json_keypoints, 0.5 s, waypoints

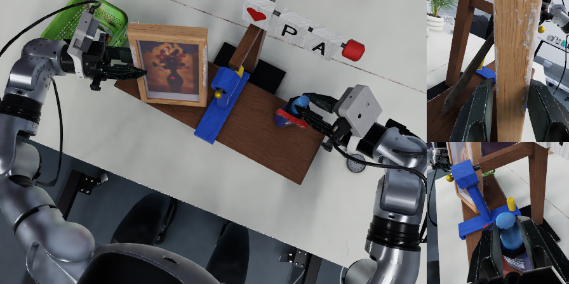R 353 -103 227, 25 91 -34, 96 -27 0, 19. L 327 171 191, 28 -96 1, -90 -26 36, 27. Camera 133 -37 833, 18 7 -98, 37 -93 0
{"right": {"points": [322.8, -211.9, 267.5, 334.2, -97.8, 227.2, 372.2, -108.5, 227.0]}, "left": {"points": [292.7, 286.1, 189.8, 305.8, 165.0, 199.7, 347.5, 177.1, 183.0]}}

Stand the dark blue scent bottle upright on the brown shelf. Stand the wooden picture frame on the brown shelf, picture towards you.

{"right": {"points": [322.5, -208.4, 281.2, 343.0, -99.9, 233.3, 362.3, -105.3, 233.5]}, "left": {"points": [292.5, 281.8, 168.6, 317.0, 164.5, 179.8, 334.8, 169.1, 172.0]}}
